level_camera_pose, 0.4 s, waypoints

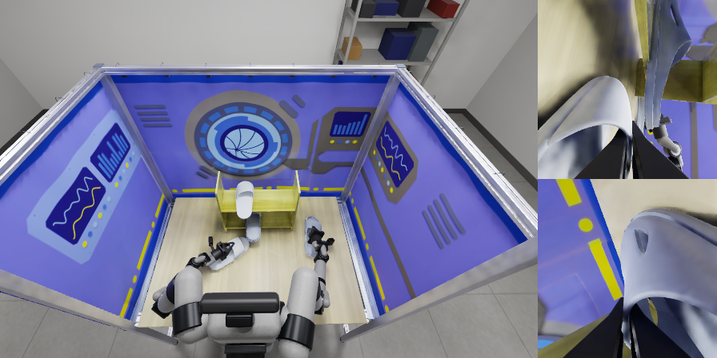R 279 1248 675, 1 36 93, -30 89 -34, 4. L -198 1257 574, 72 22 66, 18 -97 13, 3. Camera 1310, 1 76 65, 100 -1 0
R570812419501536593470589466004 L450814393572522566518403513003

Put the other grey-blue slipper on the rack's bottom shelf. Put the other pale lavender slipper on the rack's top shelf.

R569806419501536593470589466000 L448813391572522566518402512000
